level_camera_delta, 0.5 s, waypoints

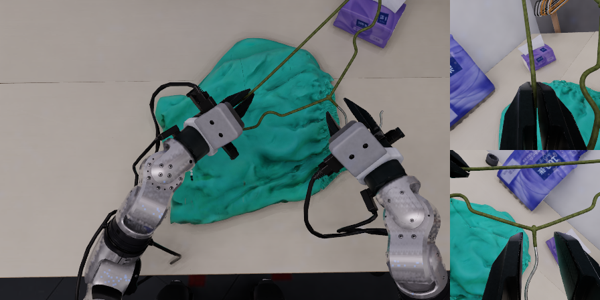R 163 583 242, -35 28 89, 73 -51 45, 27. L 33 618 282, 70 14 70, 62 36 -69, 4. Camera 856, 0 95 30, 100 0 0

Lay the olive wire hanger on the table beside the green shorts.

R500466475500499500501 L426516515488474500496
